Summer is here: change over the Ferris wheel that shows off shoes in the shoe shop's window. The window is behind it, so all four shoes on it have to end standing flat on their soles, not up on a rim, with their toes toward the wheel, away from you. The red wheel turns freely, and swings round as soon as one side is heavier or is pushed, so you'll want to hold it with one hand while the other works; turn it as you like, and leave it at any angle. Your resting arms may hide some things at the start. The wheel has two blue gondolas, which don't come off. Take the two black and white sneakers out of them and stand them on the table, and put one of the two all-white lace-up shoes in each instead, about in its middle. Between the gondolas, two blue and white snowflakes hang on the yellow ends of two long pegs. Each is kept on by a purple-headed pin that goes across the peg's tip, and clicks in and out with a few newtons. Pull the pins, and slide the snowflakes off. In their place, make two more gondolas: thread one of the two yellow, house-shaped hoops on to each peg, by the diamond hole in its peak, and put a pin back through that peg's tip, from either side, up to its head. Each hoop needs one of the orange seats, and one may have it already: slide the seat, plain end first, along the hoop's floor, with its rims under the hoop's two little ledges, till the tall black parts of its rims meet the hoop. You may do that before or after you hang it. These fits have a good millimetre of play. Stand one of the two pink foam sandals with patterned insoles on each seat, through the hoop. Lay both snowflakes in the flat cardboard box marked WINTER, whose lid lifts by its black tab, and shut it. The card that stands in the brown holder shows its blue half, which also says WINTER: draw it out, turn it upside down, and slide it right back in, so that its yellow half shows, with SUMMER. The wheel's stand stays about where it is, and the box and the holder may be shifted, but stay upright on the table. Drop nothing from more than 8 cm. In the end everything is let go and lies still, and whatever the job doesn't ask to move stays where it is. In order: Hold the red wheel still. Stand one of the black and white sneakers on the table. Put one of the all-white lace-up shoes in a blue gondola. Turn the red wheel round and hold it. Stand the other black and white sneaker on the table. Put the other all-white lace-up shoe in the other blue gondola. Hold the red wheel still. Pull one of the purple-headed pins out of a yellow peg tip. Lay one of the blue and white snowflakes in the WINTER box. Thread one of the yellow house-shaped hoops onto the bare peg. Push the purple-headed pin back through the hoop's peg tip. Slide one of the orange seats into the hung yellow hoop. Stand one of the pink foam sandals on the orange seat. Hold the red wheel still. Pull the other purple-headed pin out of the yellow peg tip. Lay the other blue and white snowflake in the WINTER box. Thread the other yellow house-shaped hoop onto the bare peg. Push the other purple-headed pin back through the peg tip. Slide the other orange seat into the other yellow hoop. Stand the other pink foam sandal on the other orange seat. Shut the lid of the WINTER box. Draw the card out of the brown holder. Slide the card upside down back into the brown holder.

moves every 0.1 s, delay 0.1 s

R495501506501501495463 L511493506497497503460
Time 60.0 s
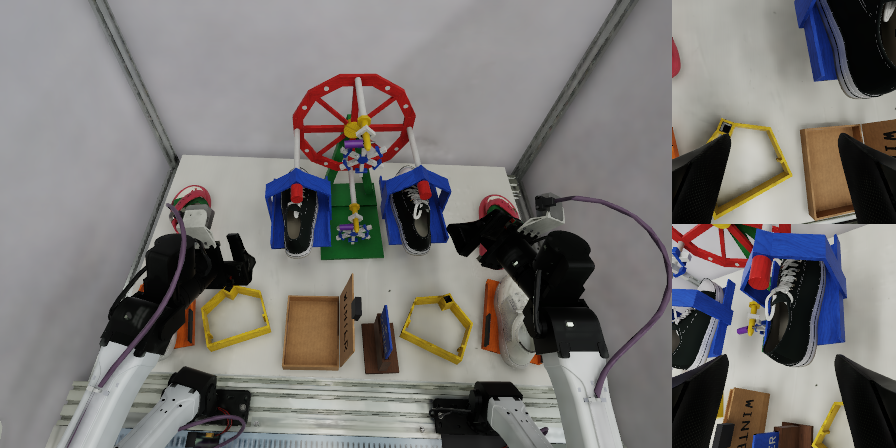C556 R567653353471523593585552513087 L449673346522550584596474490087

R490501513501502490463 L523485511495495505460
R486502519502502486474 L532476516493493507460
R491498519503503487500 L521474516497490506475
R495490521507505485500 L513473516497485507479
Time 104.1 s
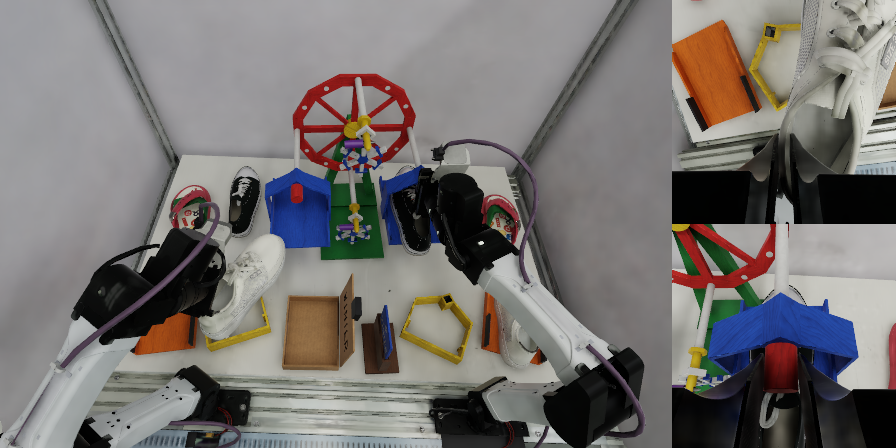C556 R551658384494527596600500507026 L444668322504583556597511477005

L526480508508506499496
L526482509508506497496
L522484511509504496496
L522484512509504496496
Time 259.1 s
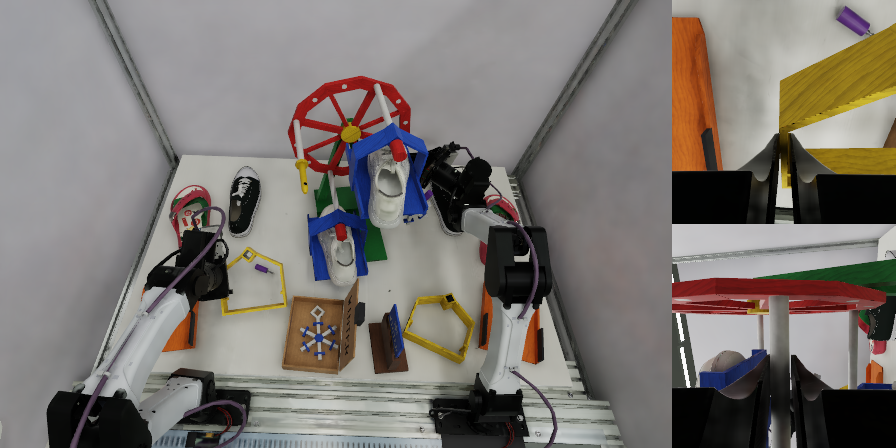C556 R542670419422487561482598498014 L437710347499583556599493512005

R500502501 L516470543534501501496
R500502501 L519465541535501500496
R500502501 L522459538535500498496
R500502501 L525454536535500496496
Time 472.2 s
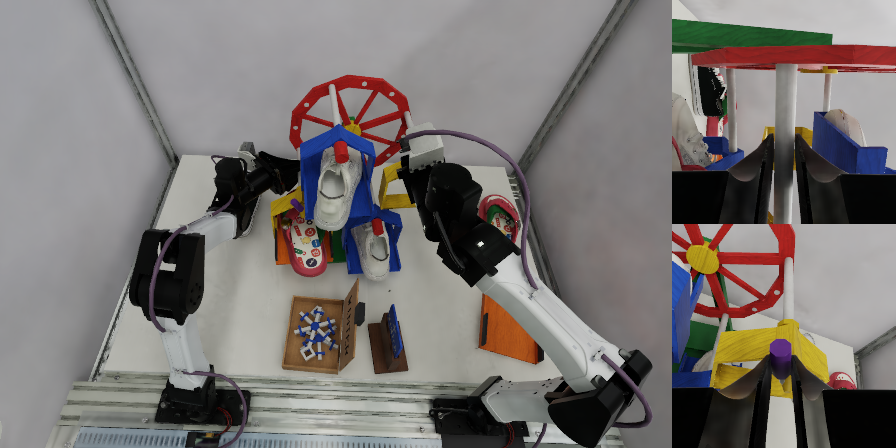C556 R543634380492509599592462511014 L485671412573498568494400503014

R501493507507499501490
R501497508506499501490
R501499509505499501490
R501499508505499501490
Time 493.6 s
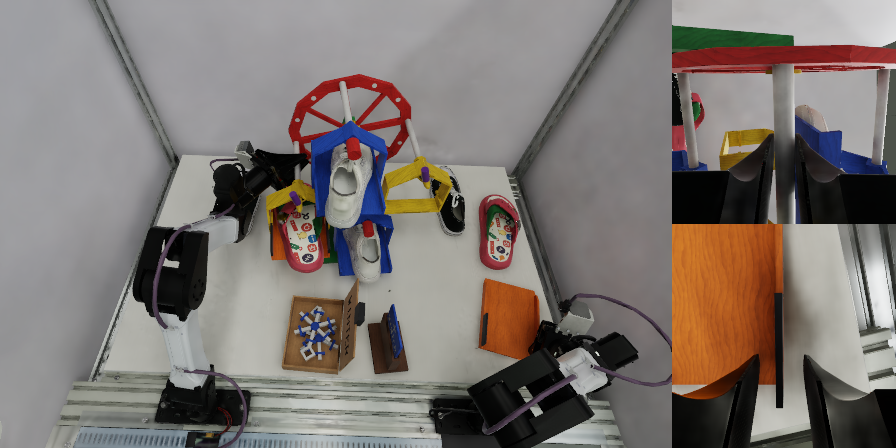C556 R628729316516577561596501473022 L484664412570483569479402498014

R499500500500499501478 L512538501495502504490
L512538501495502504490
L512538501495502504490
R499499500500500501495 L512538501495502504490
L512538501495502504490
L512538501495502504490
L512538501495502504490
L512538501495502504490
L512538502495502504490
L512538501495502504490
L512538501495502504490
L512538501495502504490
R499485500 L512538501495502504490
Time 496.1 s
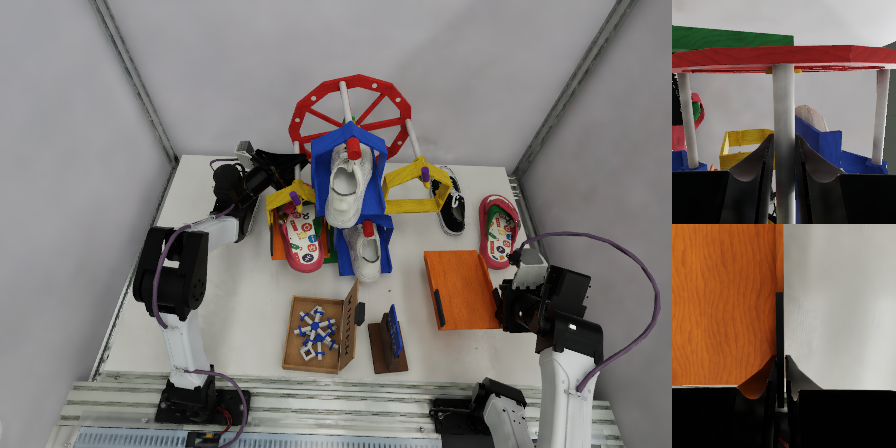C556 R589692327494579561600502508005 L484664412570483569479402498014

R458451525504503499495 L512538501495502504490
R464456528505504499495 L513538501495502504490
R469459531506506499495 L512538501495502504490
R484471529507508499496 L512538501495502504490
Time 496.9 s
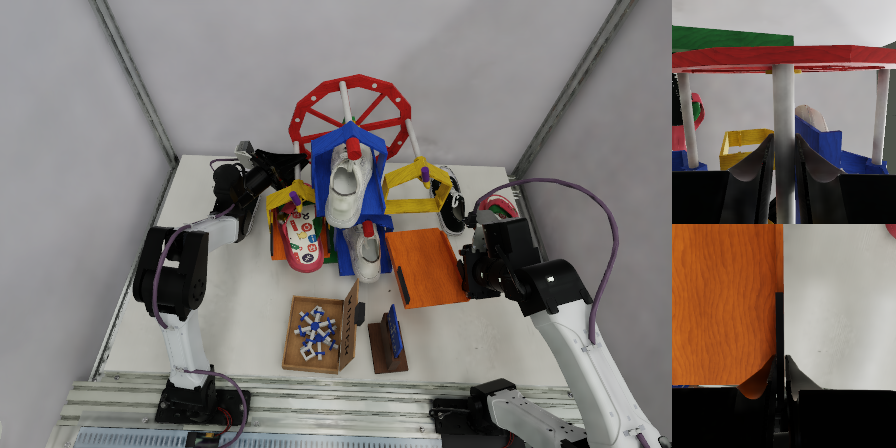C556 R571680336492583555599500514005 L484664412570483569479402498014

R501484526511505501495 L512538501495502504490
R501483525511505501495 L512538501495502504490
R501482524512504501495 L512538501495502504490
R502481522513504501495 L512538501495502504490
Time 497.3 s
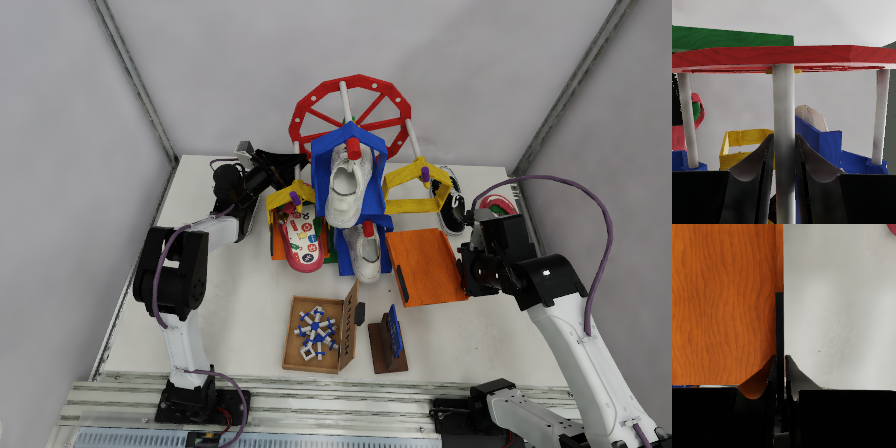C556 R571680337493584553599500514005 L484664412570483569479402498014

R502481521513504501495 L512538502495502504490
R502481521513504501495 L512538501495502504490
R502482521513504501495 L512538501495502504490
R502482520512504502495 L512538501495502504490
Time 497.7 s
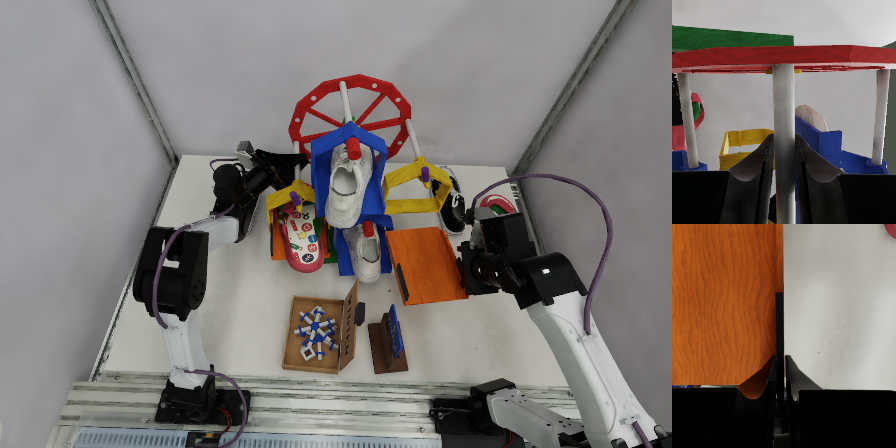C556 R571679338493583555599500513005 L484664412570483569479402498014

R501485516511503502495 L512538501495502504490
R499489512508502502495 L512538501495502504490
R498492507506501501495 L512538501495502504490
R498496504 L512538501495502504490
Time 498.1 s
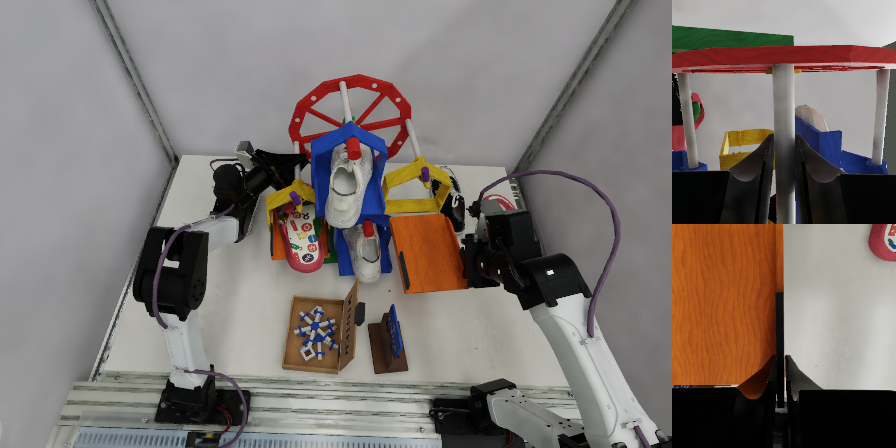C556 R572676342494578562600500509005 L484664412570483569479402498014

L512538501495502504490
L512538501495502504490
R499502499 L512538501495502504490
R499502498 L512538501495502504490
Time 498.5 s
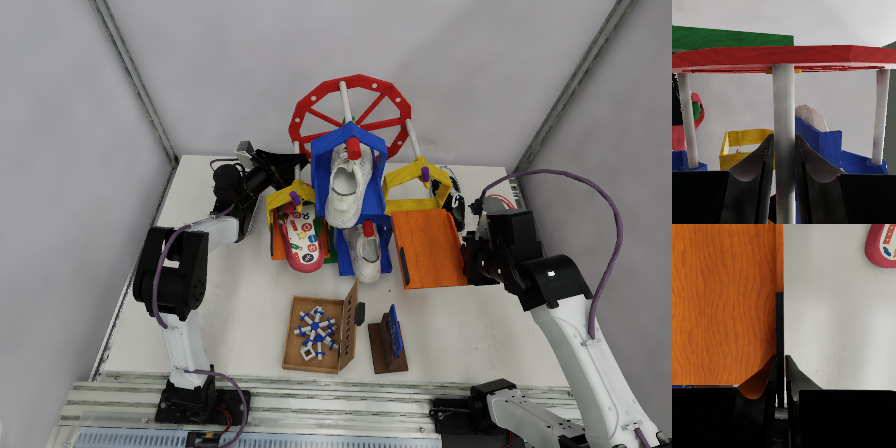C556 R572675343495577563600500509005 L484664412570483569479402498014

R499502498 L512538501495502504490
R499502498 L512538501495502504490
R499502498 L512538501495502504490
R499502498 L512538502495502504490
R499502499 L512538501495502504490
R500502499 L512538501495502504490
R500502499 L512538501495502504490
R500502499 L512538501495502504490
R500502499 L512538501495502504490
R500502499 L512538501495502504490
R500502499 L512538501495502504490
R498503500499500501495 L512538501495502504490
R495503500499500503495 L512538501495502504490
R493504501499500504495 L512538502495502504490
R494504501499500503495 L512538501495502504490
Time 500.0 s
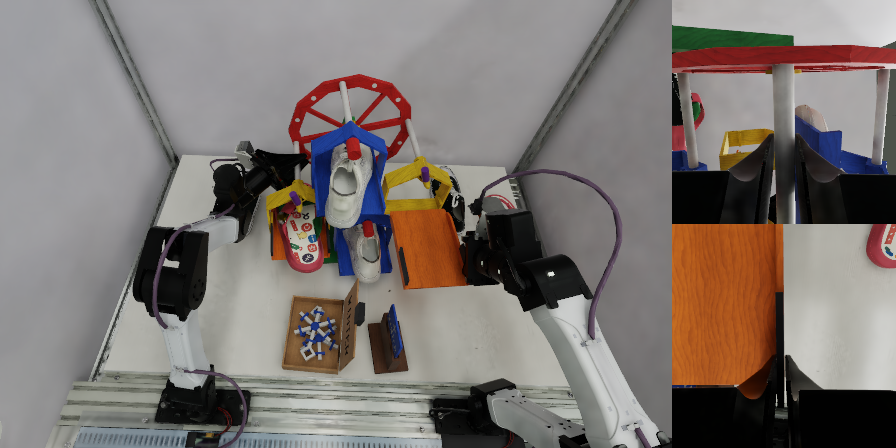C556 R571675343494577563600501508005 L484664412570483569479402498014

R495504501 L512538501495502504490
R496504501 L513538501495502504490
R496504501 L512538501495502504490
R496504501 L512538501495502504490
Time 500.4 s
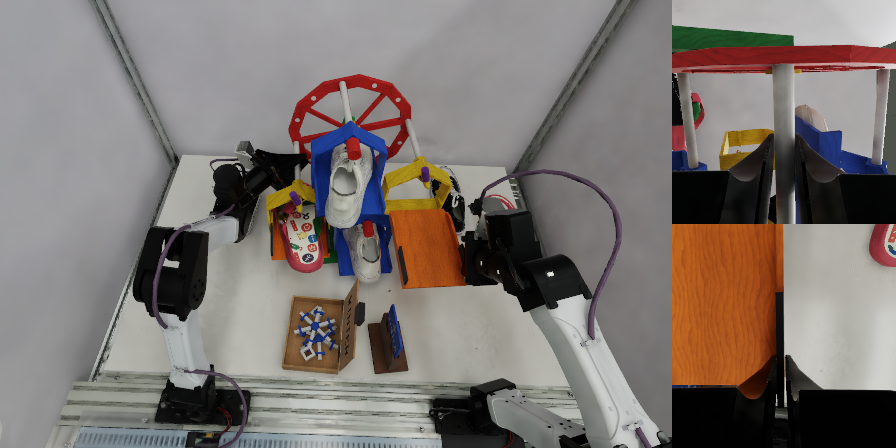C556 R571675343494577563600502508005 L484664412570483569479402498014

R497503501 L512538501495502504490
R498502501 L512538501495502504490
R499502501 L512538502495502504490
R500502501 L512538501495502504490
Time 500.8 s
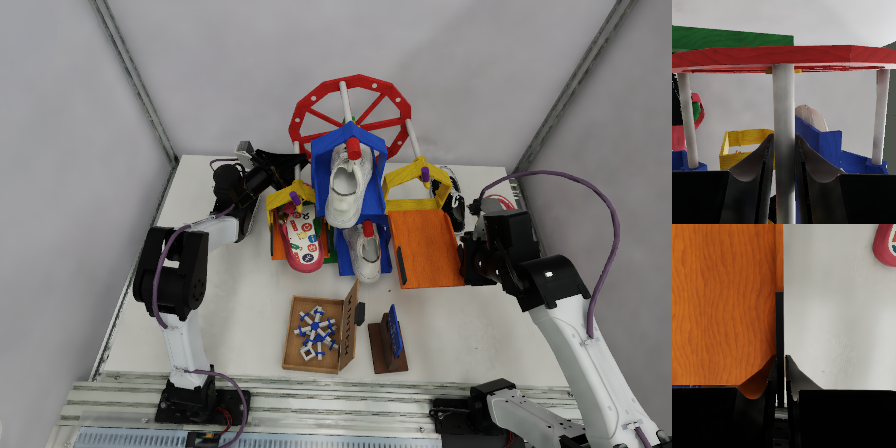C556 R570676343493577563600503508005 L484664412570483569479402498014

L512538501495502504490
L512538501495502504490
L512538501495502504490
L512538501495502504490
L512538501495502504490
L512538502495502504490
L512538501495502504490
R500499502 L512538501495502504490
R500499504 L512538501495502504490
R499499507 L512538501495502504490
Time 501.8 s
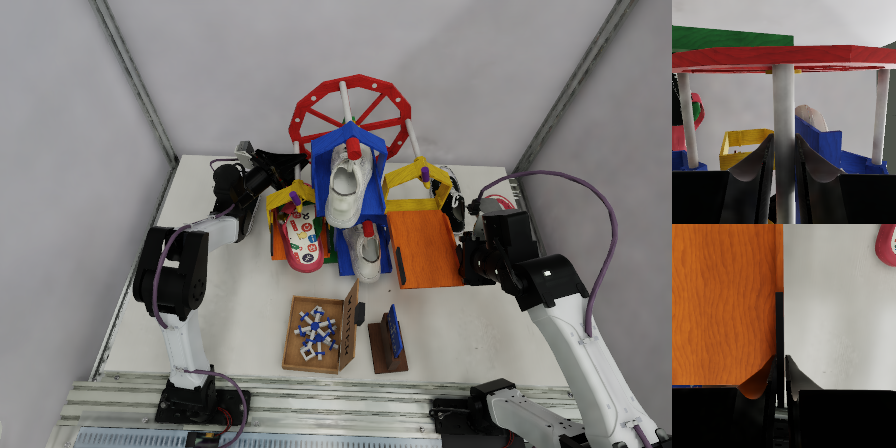C556 R570677343493578562600503509005 L484664412570483569479402498014

R500497508 L513538501495502504490
R499495509 L512538501495502504490
R499494509 L512538501495502504490
R499492510 L512538501495502504490
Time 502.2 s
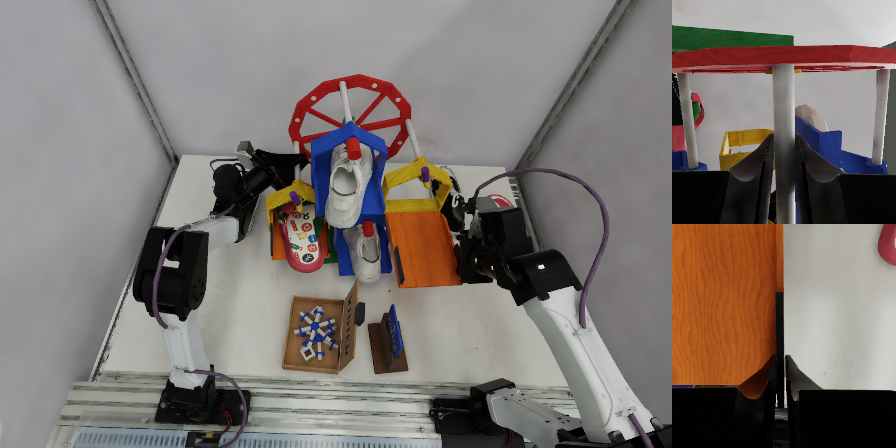C556 R569679345493579561600502509005 L484664412570483569479402498014

R500491510503499501495 L512538501495502504490
R500490509503499501495 L512538501495502504490
R500488507504499500495 L512538502495502504490
R500487505504499500495 L512538501495502504490
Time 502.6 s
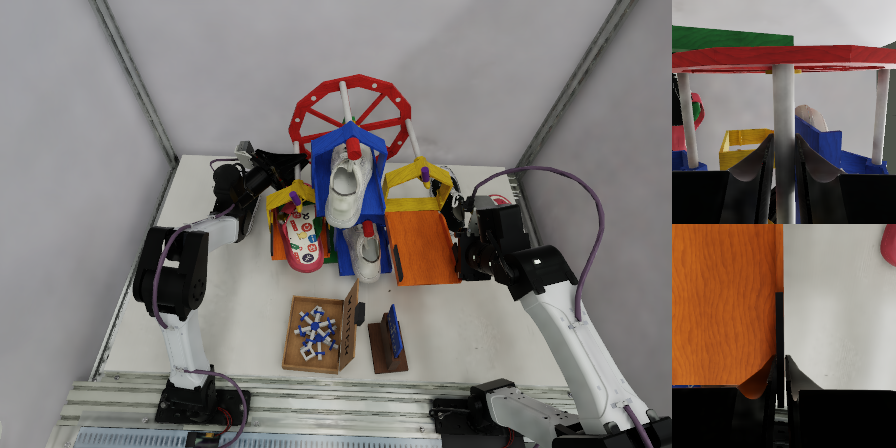C556 R569680346493580560600503508005 L484664412570483569479402498014

R500487505504499500495 L512538501495502504490
R500487505504499500495 L512538501495502504490
R500487505504499500495 L512538501495502504490
R500488504504499500495 L512538501495502504490
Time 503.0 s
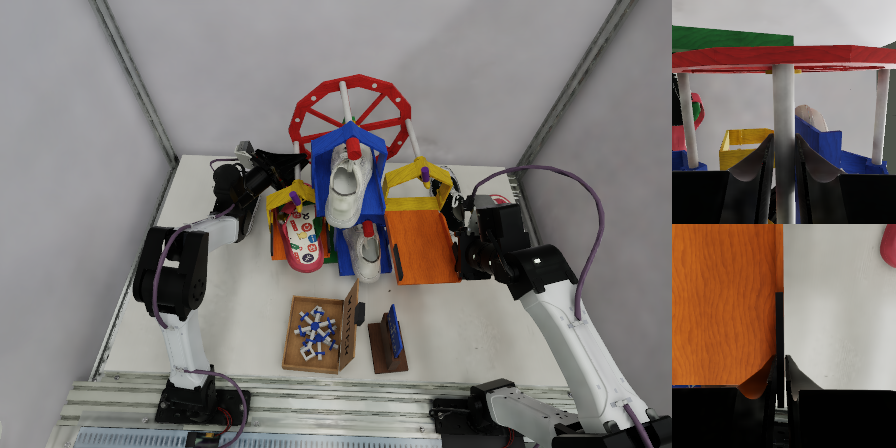C556 R569678347492579561600503509005 L484664412570483569479402498014

R500492502 L512538501495502504490
R501497500 L512538501495502504490
L512538501495502504490
L512538501495502504490
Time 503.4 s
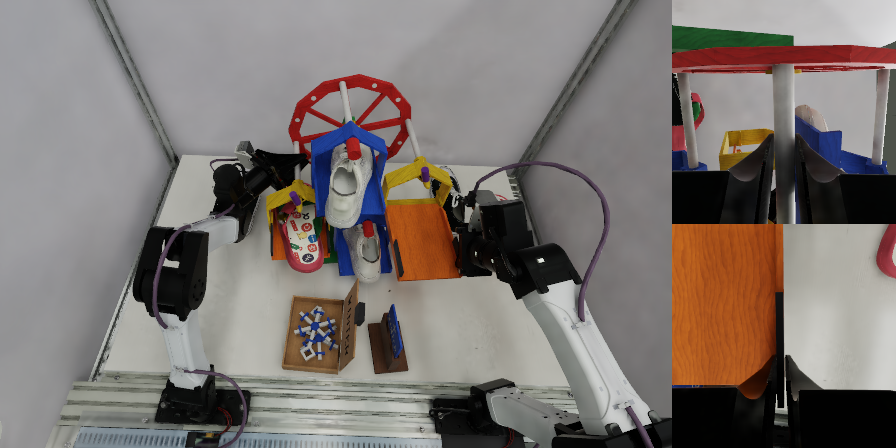C556 R569676348492577563600503509005 L484664412570483569479402498014

L512538501495502504490
R501503499 L512538501495502504490
R501507499501501500495 L512538501495502504490
R501506499 L512538502495502504490
R501510499501501500495 L512538501495502504490
R501514498501501499495 L512538501495502504490
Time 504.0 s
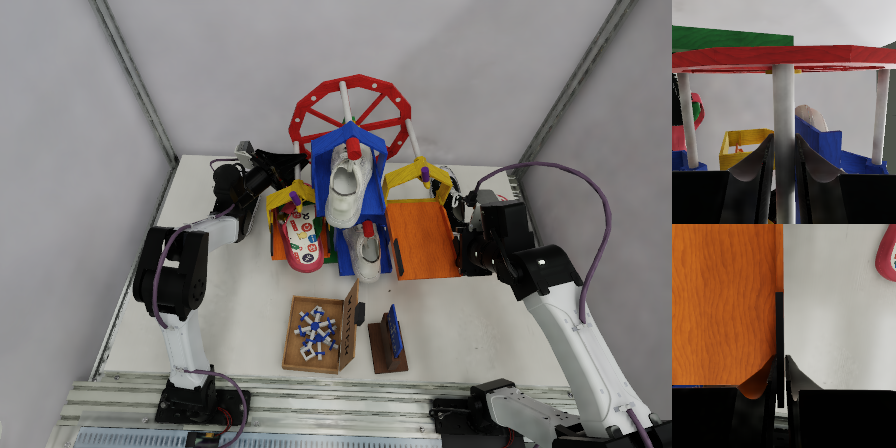C556 R569675348491576565599503509005 L484664412570483569479402498014

R501516498 L512538501495502504490
R501516498 L512538501495502504490
R502515499 L512538501495502504490
R502514499500501499495 L512538501495502504490
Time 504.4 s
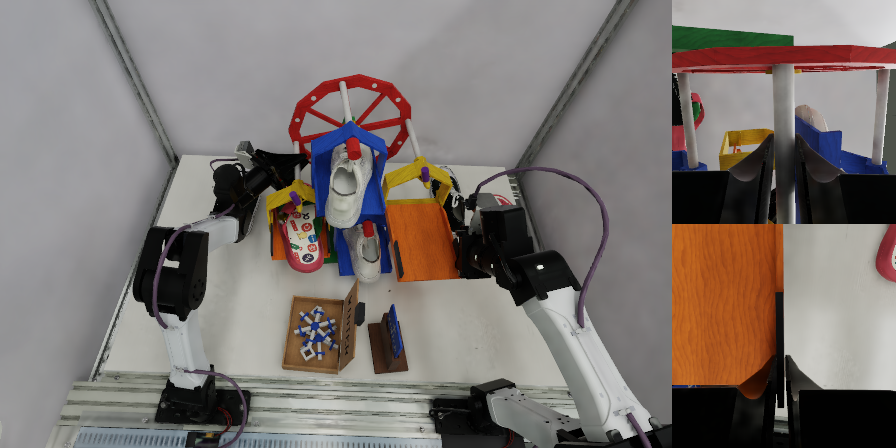C556 R569678348492575565600503509005 L484664412570483569479402498014

R502513498 L512538501495502504490
R502510498 L512538501495502504490
R501509498 L512538501495502504490
R501509498 L512538501495502504490
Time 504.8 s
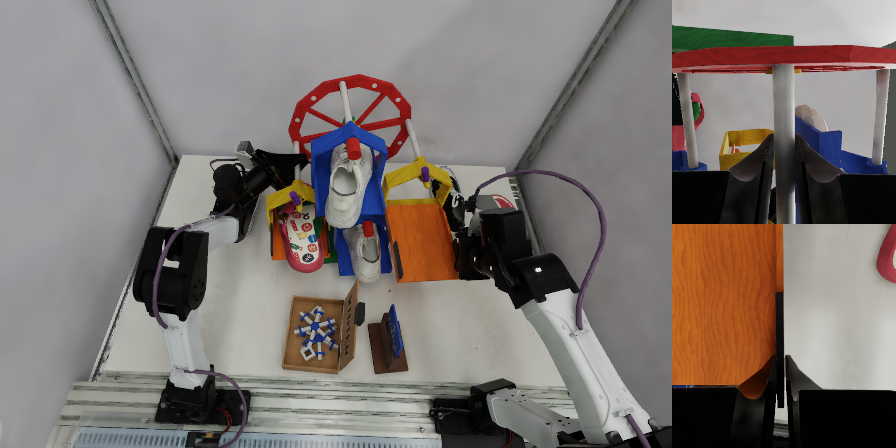C556 R569679348491574566600503509005 L484664412570483569479402498014

R502510498 L512538501495502504490
R502509497 L512538501495502504490
R501505498 L512538501495502504490
L512538501495502504490
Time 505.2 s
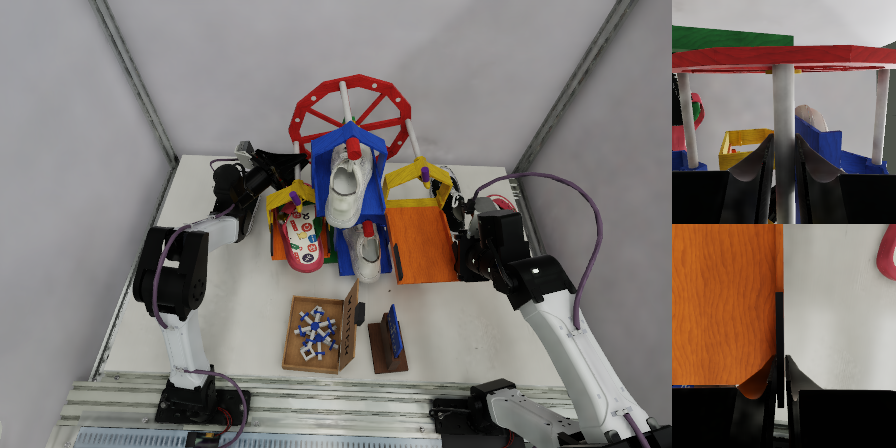C556 R570681348493575566600502509005 L484664412570483569479402498014

L512538501495502504490
L512538501495502504490
L512538501495502504490
L512538501495502504490
L512538501495502504490
L512538501495502504490
L512538501495502504490
L512538501495502504490
L512538501495502504490
L512538501495502504490
L512538501495502504490
L512538501495502504490
L512538501495502504490
L513538501495502504490
L512538501495502504490
L512538502495502504490
L512538502495502504490
R499501502 L512538501495502504490
R499501505 L512538501495502504490
R498501508 L512538501495502504490
R498500510 L512538501495502504490
R498500512 L512538501495502504490
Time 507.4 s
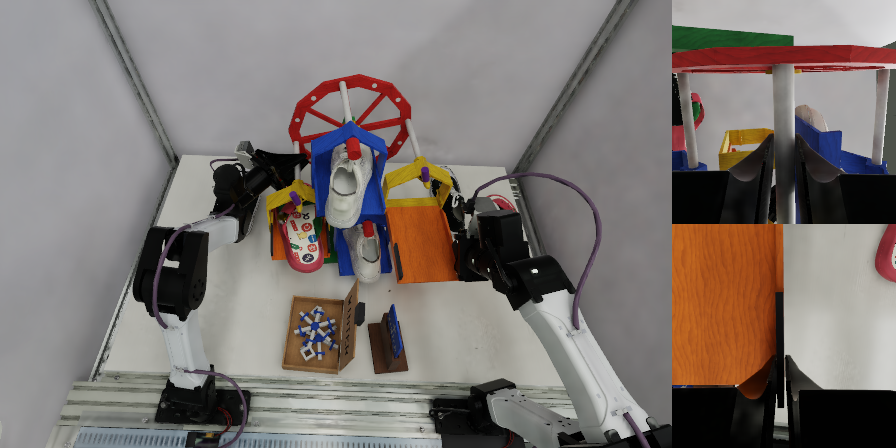C556 R570681349493575566600502508005 L484664412570483569479402498014

R499499511 L512538501495502504490
R500498508 L512538501495502504490
R500497508 L512538501495502504490
R501497509 L512538501495502504490
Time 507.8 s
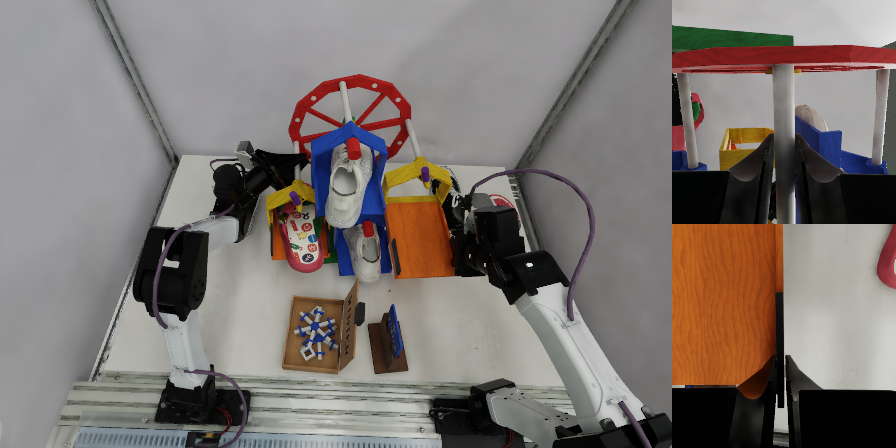C556 R569681352493575566600502508005 L484664412570483569479402498014

R501497509 L512538501495502504490
R501496510 L512538501495502504490
R501496510 L512538501495502504490
R501496510 L512538501495502504490
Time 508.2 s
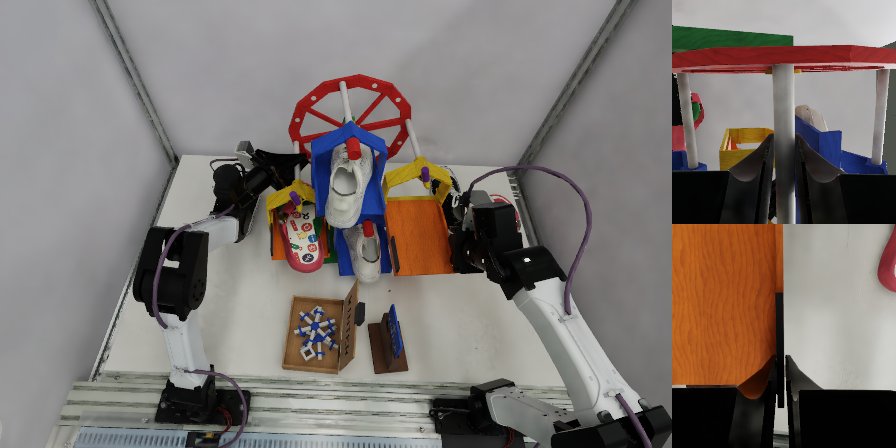C556 R569681353493575566600502508005 L484664412570483569479402498014

R501495511 L512539501495502504490
R501495512 L513538501495502504490
R502495513 L512538501495502504490
R501495513 L512538501495502504490
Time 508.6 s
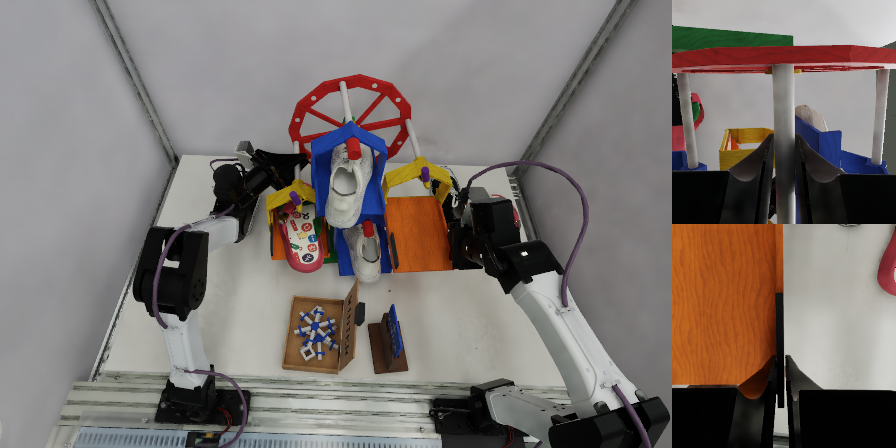C556 R568681355493575565600502508005 L484664412570483569479402498014

R501495514 L512539501495502504490
R501495513 L512539501495502504490
R501495514 L513538501495502504490
R501495514 L512538501495502504490
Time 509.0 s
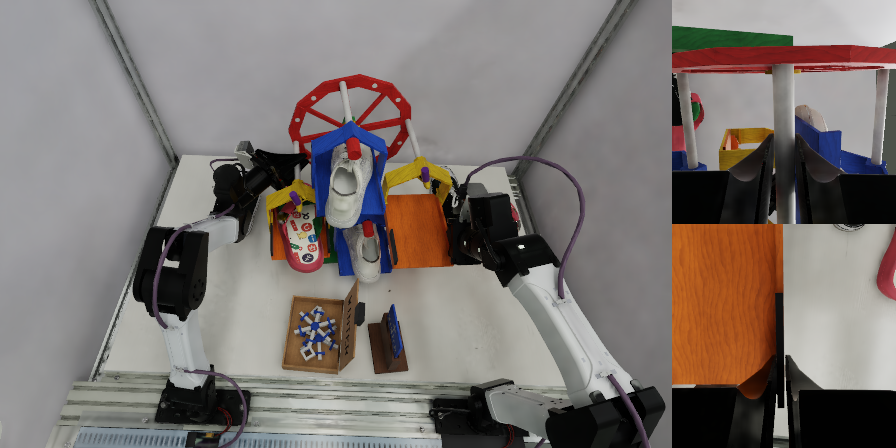C556 R568681358493576565600502507005 L484664412570483569479402497014

R501495514 L512539501495502504490
R501494515 L513539501495502504490
R501494515 L512539501495502504490
R501494515 L512539501495502504490
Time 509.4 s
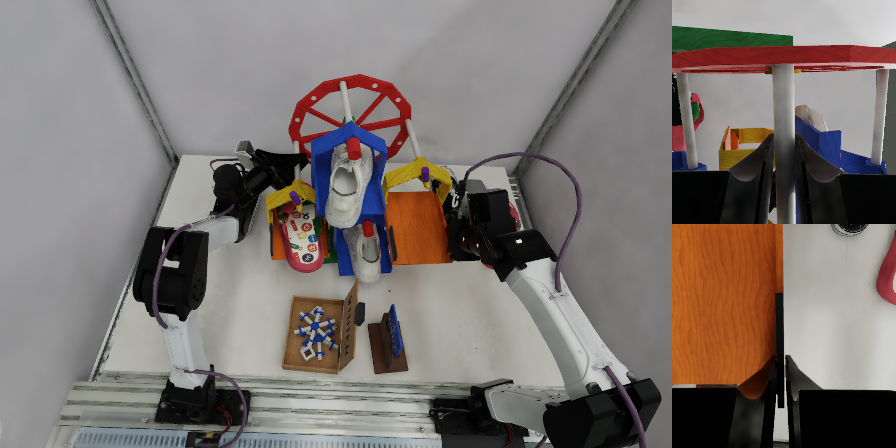C556 R568681360494576565600502507005 L484664412570483569479402497014

R501494515 L512539501495502504490
R500494516 L512539501495502504490
R500494515 L513539501495502504490
R500494516 L512539501495502504490
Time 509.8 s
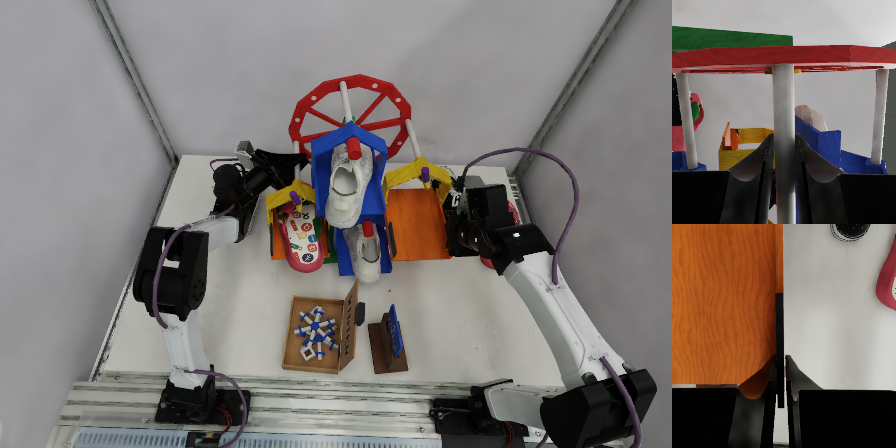C556 R568681363494576564600502507005 L484664412570483569479402497014

R501494516 L512539502495502504490
R501494516 L513539501495502504490
R501494517 L512539501495502504490
R500494517 L512539501495502504490
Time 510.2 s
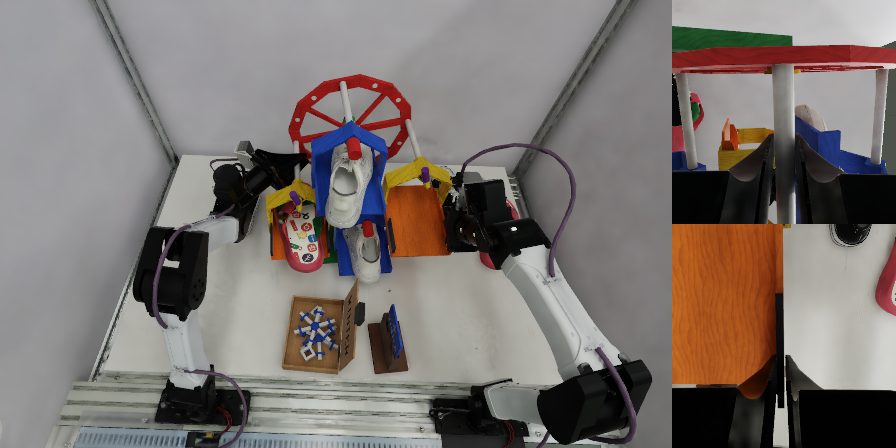C556 R568681365494576564600502507005 L484664412570483569479402497014

R501494516 L513539501495502504490
R500494517 L513539501495502504490
R501494517 L512539501495502504490
R501494517 L512539501495502504490
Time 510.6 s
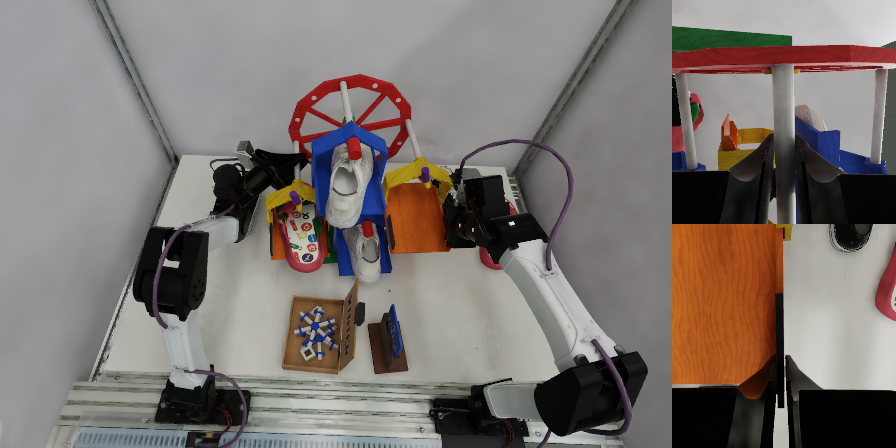C556 R568681367494577564600502507005 L484664412570483569479402497014

R501494517 L512540501495502504490
R501493517 L513540501495502504490
R501493517 L513540501495502504490
R501493518 L513540501495502504490
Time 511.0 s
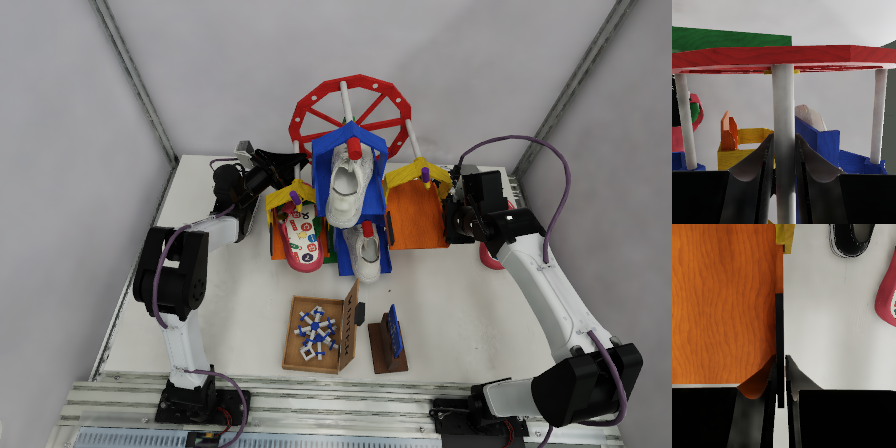C556 R567681370494577564600502507005 L484664412570482569478402497014

R501494518 L513540501495502504490
R501493517 L513540501495502504490
R501493517 L513540501495502504490
R501493518 L513540501495502504490
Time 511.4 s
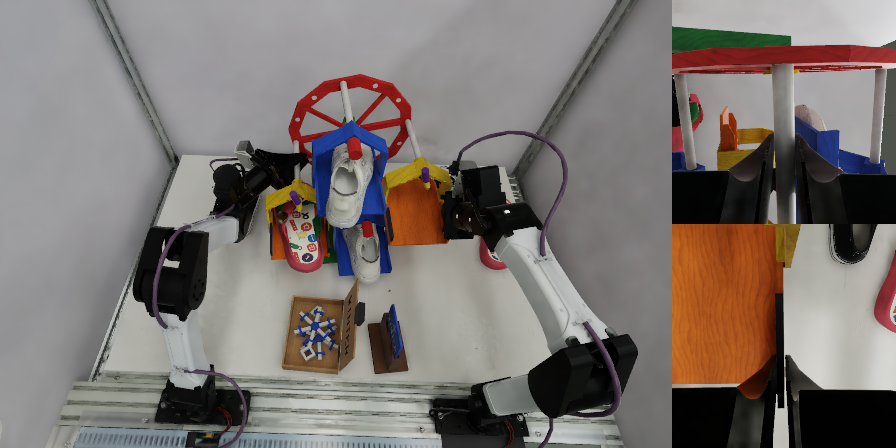C556 R567681372494577564600502507005 L484664412570482569478402497014

R501493518 L513540502495502504490
R501494518 L513540502495502504490
R501494518 L513540501495502504490
R501493517 L513540501495502505490
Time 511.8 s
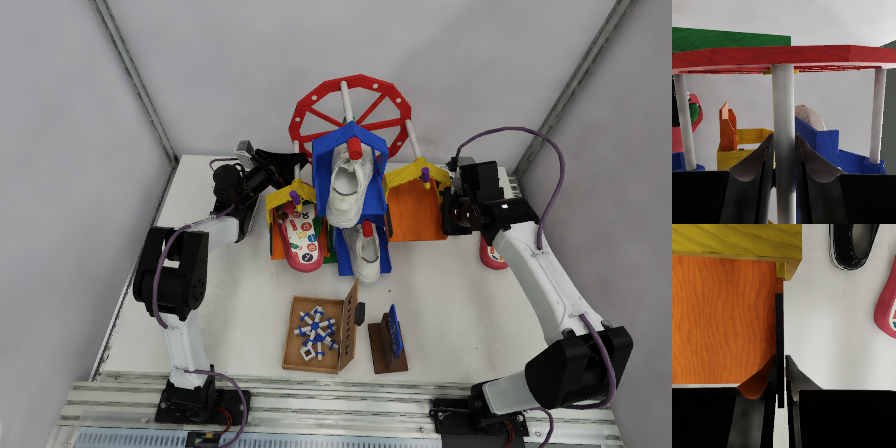C556 R567681375494577564600502507005 L484664412570482569478402497014

R501493515 L513541501494502505490
R501494513 L513541501494502505490
R501494511 L513541502494502504490
R502494510 L513541502494502504490
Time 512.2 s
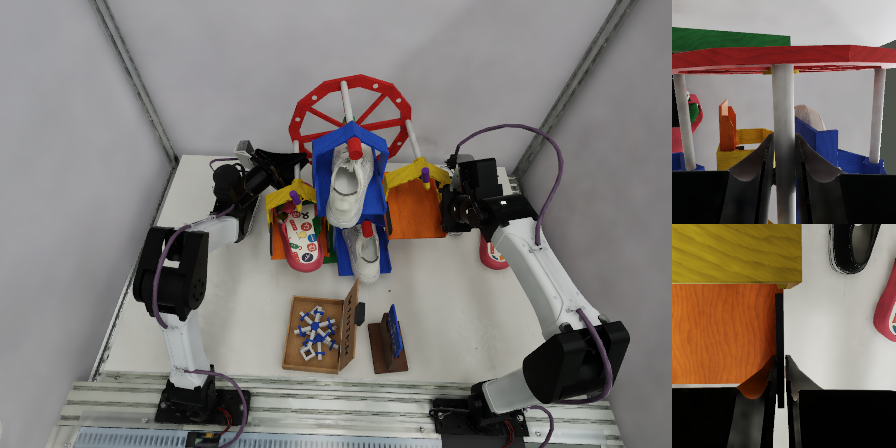C556 R567681376494577564600502507005 L484664412570482569478402497014

R501494510 L513541501494502505490
R501494510 L513540501494502505490
R501494510 L513541501494502505490
R500494508503500501495 L513541501494502504490
R500495507503500501495 L513541502494502504490
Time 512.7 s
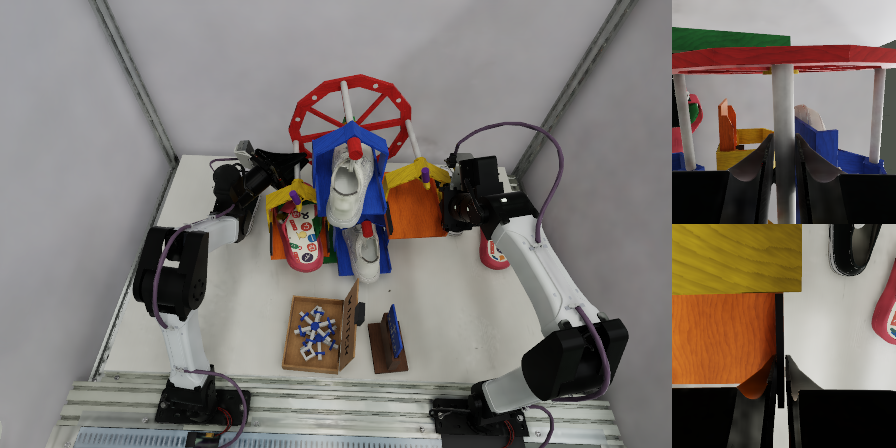C556 R567680377493577563600502509005 L484664412570482569478402497014

R499495506503501501495 L513541501494502505490
R499495506503501501495 L513541501494502505490
R499496504502501501535 L513541501494502505490
R500498502501500501535 L513541501494502504490
R500498497500500500530 L513541501494502504490
